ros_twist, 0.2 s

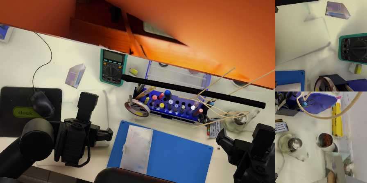R 331 -252 176, 65 2 -76, -1 -100 -4, 107. L 244 192 114, 34 0 -94, 0 -100 0, 107. Camera 163 20 1192, 20 6 -98, 26 -97 0

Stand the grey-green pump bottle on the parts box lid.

right_twist: {linear: {x: 0.020, y: -0.013, z: -0.083}, angular: {x: -0.13, y: -0.21, z: 0.14}}
right_gripper: {position: 0.107}
left_twist: {linear: {x: 0.000, y: 0.000, z: 0.000}, angular: {x: 0.00, y: 0.00, z: 0.00}}
left_gripper: {position: 0.107}
